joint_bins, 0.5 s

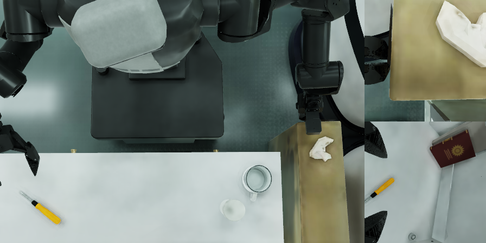R joints 19 -8 -28 -153 17 71 60, 373 -340 222, 77 22 -60, 27 -96 0, 92. L joints 36 44 6 -85 37 37 1, 146 562 -158, 24 18 -95, 0 -98 -19, 3. Camera 393 103 1426, -15 0 -99, 1 100 0

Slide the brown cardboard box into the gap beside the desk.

128 128 128 128 128 128 128 255 119 128 125 132 127 126 128 11
